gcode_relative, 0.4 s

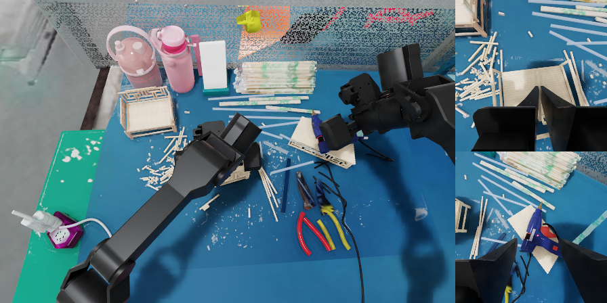R 474 -263 163, 37 18 -91, 42 -91 -1, 56. L 431 26 91, 43 -2 -90, 5 -100 4, 1. Camera 200 19 720, 37 -2 -93, -6 -100 0

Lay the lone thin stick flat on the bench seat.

T2 G91 G1 X0.3 Y0.1 Z-18.8 A0.2 B0.3 C0.3 S0.0
